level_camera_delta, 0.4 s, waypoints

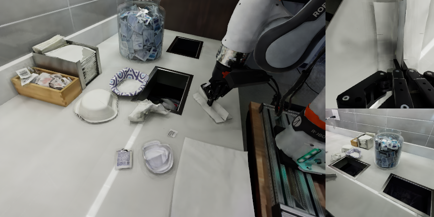R 221 386 490, -3 100 3, -93 -2 -36, 4. Camera 401, 7 66 74, 99 -11 0

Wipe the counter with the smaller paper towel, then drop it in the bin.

R476510476496527496497
